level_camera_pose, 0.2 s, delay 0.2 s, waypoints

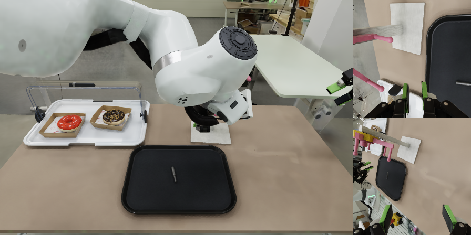R 473 325 522, -68 72 9, 72 64 28, 88. L 71 404 501, -9 87 48, 5 49 -87, 25. Camera 581, 1 62 79, 100 -2 0
R618581380432572509572564528088 L518601375491587548505549413025

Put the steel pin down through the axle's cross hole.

L514606372492592537476535409025
